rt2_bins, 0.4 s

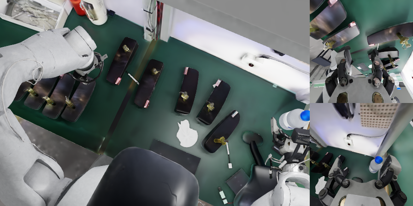R 458 -347 270, 94 24 -25, 25 -97 -1, 120. L 357 321 169, -1 1 -100, 91 -41 -1, 57. Camera 187 2 1227, 15 7 -99, 41 -91 0

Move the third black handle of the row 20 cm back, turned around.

0 128 128 128 128 128 128 0 87 143 126 129 131 131 133
